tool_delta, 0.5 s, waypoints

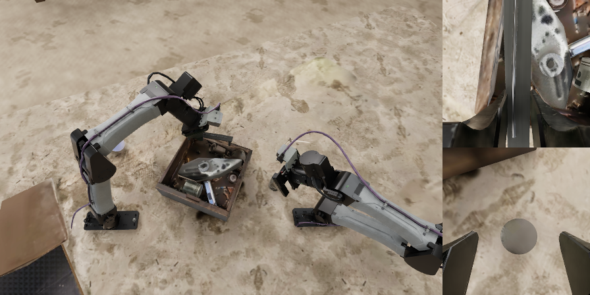R 208 799 295, -59 65 48, 63 0 78, 86. L -79 717 419, 58 80 -12, -17 -2 -98, 22. Camera 919, -1 89 46, 100 1 0

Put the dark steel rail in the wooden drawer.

R496501506500502500501 L444485562503505503478
